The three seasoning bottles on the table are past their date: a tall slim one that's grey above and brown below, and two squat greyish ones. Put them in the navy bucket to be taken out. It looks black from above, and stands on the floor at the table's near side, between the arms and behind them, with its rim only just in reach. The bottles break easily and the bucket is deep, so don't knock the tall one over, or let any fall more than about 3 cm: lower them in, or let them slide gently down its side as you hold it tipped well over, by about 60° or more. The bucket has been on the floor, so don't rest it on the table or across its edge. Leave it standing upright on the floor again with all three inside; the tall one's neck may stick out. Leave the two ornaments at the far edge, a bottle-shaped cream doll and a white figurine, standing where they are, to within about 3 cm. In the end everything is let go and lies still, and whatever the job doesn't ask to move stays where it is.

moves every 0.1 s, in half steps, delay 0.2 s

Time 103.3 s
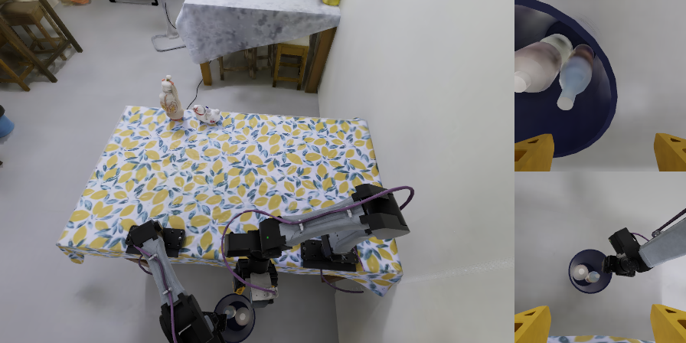C559 R502687259485578440403477495064 L461807238498600502400498508063

L483512512
L487510511
L489510511
L491508509
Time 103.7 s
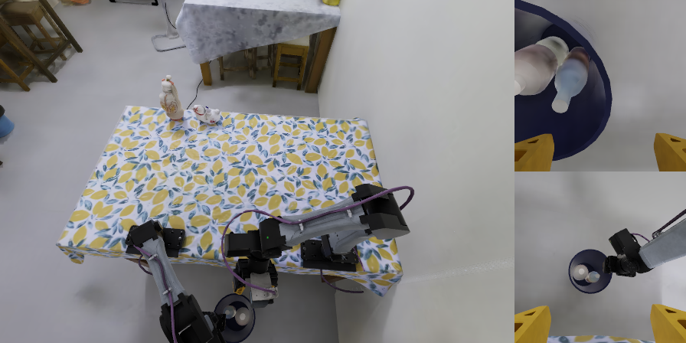C559 R502687259485578440403477495064 L459808238496600501400496508063

L491508509
L491508511
L491508511
L491508511
L491508511
L491508511
L491508509
L495506507
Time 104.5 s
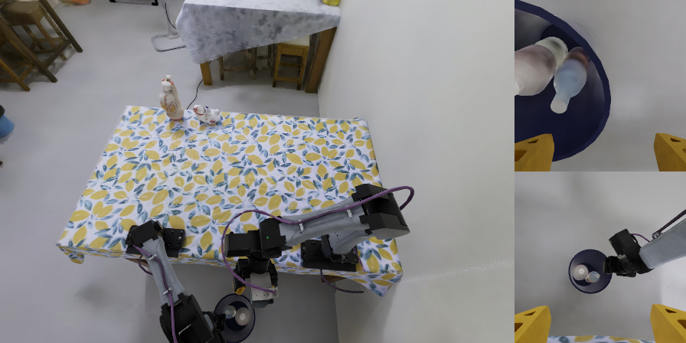C559 R502687259485578440403477495064 L459808238496600501400496508063

hold
hold
hold
hold
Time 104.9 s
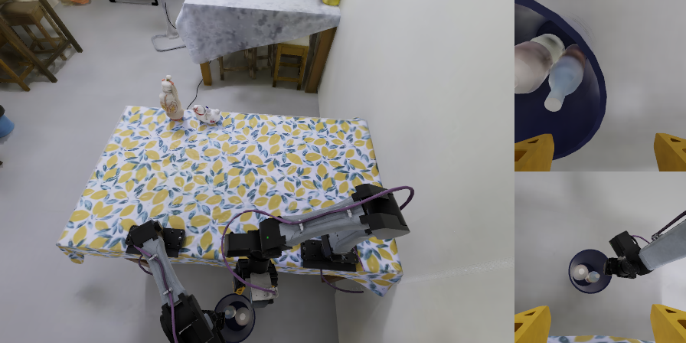C559 R502687259485578440403477495064 L458809240495600501400495508063

hold
hold
hold
hold
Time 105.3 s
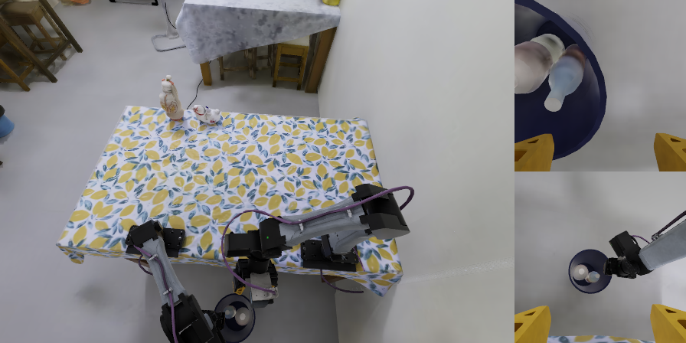C559 R502687259485578440403477495064 L458809240495600501400495508063

hold
hold
hold
hold
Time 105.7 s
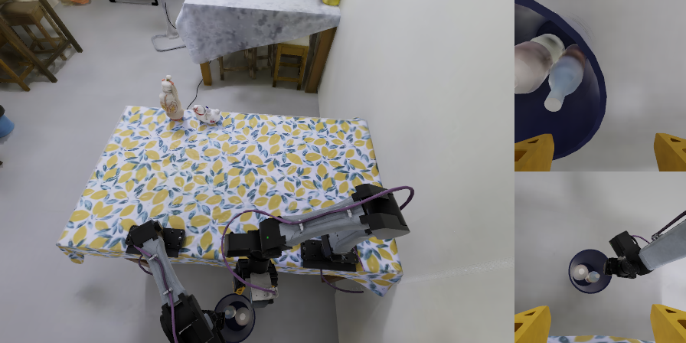C559 R502687259485578440403477495064 L458809240495600501400495508063

hold
hold
hold
hold
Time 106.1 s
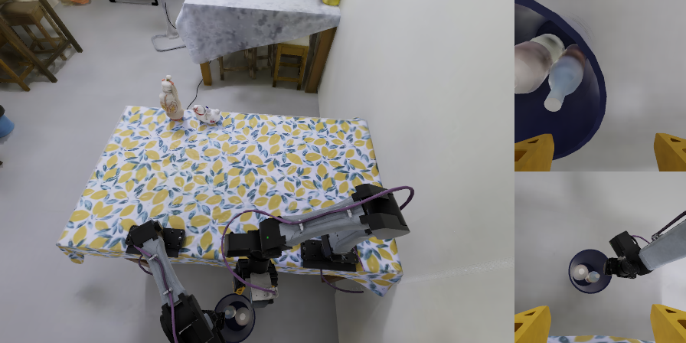C559 R502687259485578440403477495064 L458809240495600501400495508063

done
